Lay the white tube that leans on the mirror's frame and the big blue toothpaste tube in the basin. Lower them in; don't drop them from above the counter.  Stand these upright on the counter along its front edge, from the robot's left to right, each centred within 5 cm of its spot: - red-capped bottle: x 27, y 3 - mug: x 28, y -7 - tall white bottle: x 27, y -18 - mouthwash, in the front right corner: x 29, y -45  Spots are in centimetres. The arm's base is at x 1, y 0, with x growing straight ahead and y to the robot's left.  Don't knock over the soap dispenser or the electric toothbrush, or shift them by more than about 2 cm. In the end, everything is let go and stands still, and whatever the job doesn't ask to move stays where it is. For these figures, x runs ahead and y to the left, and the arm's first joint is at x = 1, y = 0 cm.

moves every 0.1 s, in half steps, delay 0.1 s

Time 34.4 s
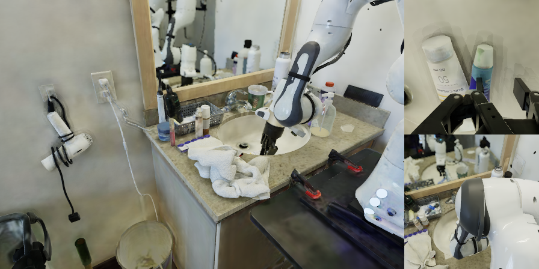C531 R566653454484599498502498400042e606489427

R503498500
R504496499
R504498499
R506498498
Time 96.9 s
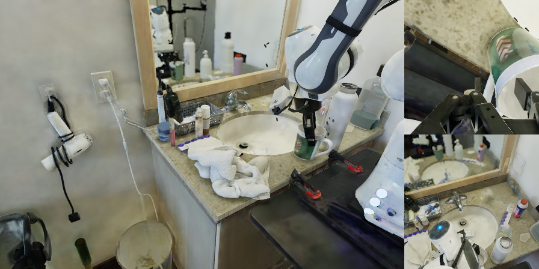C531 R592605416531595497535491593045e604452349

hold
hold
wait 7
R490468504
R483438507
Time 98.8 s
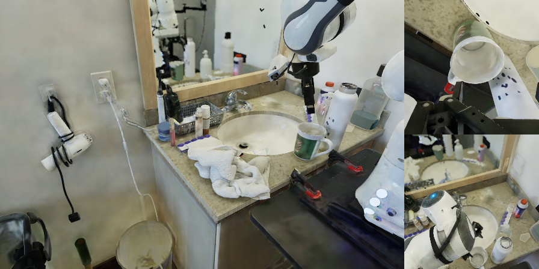C531 R593581433536593501529488595088e605454339

R533484591489488502500
R531488593489488502500
R531492593487488503500
R533494594487488503500
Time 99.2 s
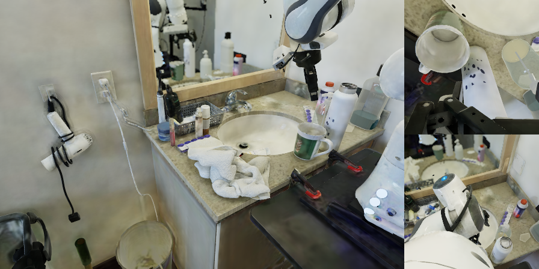C531 R599576446537593502524489596088e605453347

R535494594487486503500
R535496594487486503500
R538498594487486503500
R538500594489488502500
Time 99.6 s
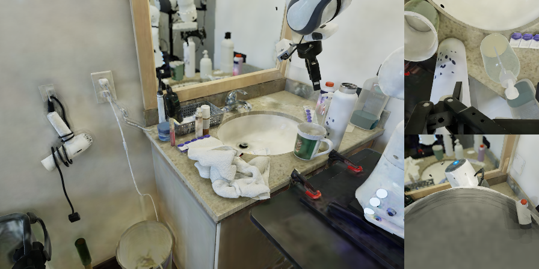C531 R605572459539592502518491598088e607451358

R539502596489488502500
R541506595489486502500
R544510595487486503500
R544512595488486505500
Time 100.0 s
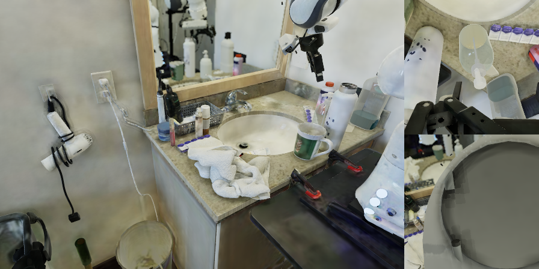C531 R611569472541591502513492599088e611451369

R547518595488486505500
R548524594490486504500
R550528592489486502500
R548536591489486502500
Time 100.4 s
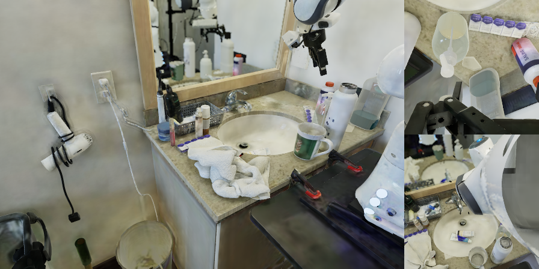C531 R619568485542591503508493599088e616453379

R550542592490484504500
R551546591490484504500
R550550587490486504500
R545550578490486504500
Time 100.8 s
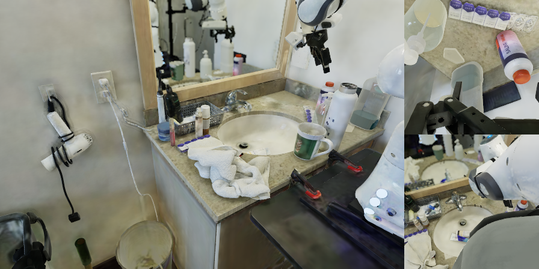C531 R627570497543590503503495600088e621456390

R536548567490488504500
R529544557491488505500
R521538545491490505500
R518534538493490504500
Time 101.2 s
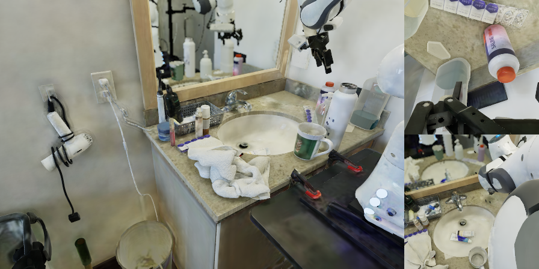C531 R633574505543590503500497600088e625460397

R515532532493492504500
R513532526493492504500
R513532523493492504500
R511532522493492504500
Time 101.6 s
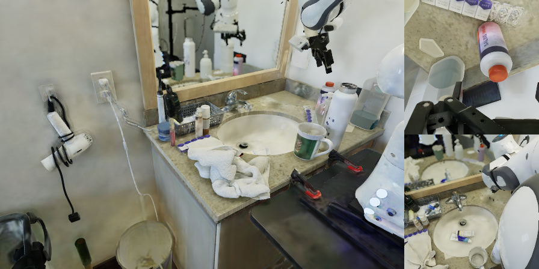C531 R635575509543590503499497600088e627462401

R511532522494492502500
R510532520494492502500
R508530515494492502500
R504528510493492504500
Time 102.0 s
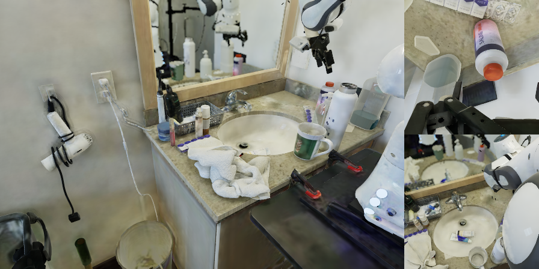C531 R636575511544590503498498600088e628463402

R501526507494494505500
R500524506496494504500
R501526504496494504500
R500526503496494504500
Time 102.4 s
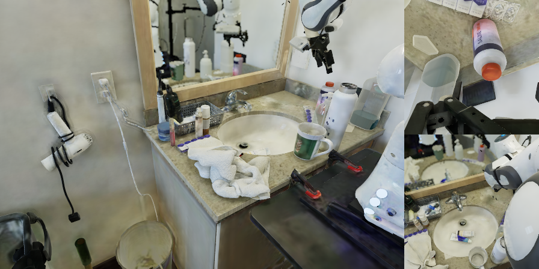C531 R637576511544590503498498600088e628464403

R500526503496494504500
R500526503496494504500
R500526503496494504500
R500526503496494504500
R500524503496494504500
R500518506497496503500
R497510508
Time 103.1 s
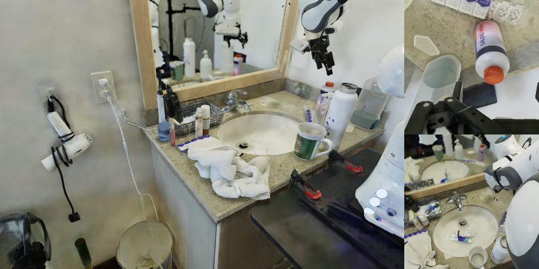C531 R637578510543590501496500600088e629464404

R497504508
R497500508
R495500507
R497500505
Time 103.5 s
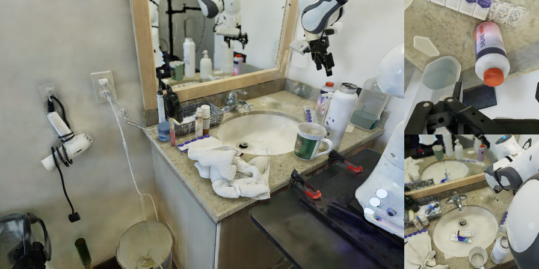C531 R637579511543590501496501600088e629465405

R497500505
R497500505
R497500505
R497500505
R496502504
R496502504
R496502504
R496502504
R510528505
R521556506
R522554504
R524562503
R523560501
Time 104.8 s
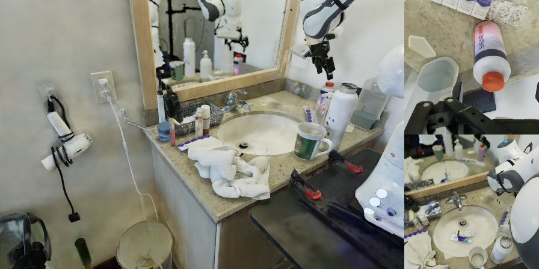C531 R640585512542591501494502600088e631467408

R524560503
R524560503
R517544501504504502500
R514538501504504502500
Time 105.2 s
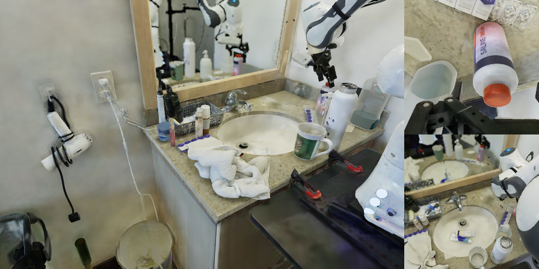C531 R644594512542591501493502600088e633470411

R513532502506506500500
R511530504506506500500
R508524503506506500500
R508522503506506500500
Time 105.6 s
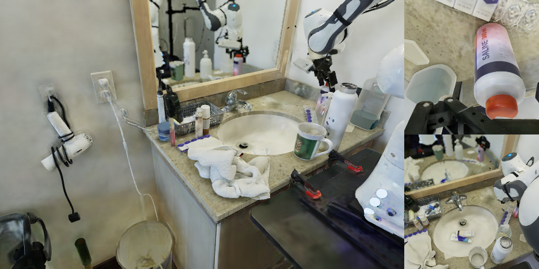C531 R646599512542591501493502600088e634472413

R507520505506504500500
R507520505506504500500
R507520505506506500500
R508520503506506500500
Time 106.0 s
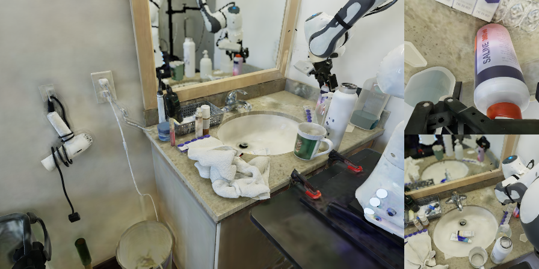C531 R647601512542591501493502600088e635474414

R507518505506506500500
R504512504506506500500
R501508504506506500500
R500502503506504500460
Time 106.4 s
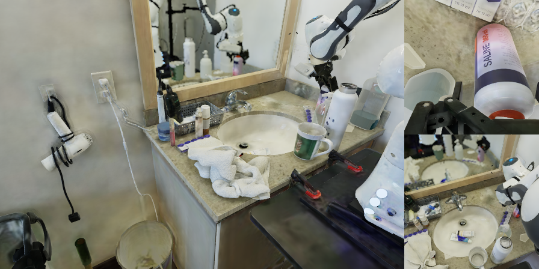C531 R648604512542591501493502600088e636475415

R500500503506504500460
R499500501504504499460
R499500501504506499460
R499500501504506499460
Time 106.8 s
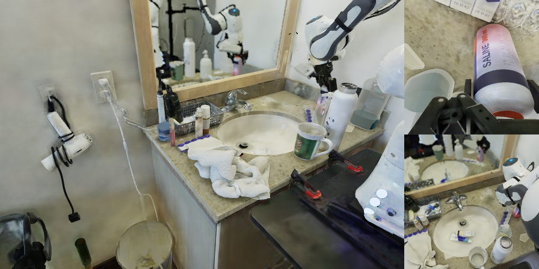C531 R648604512542591501493502600061e636475415

R499502501504506499460
R499502501504506499460
R499502501504506499460
R499502501504506499490
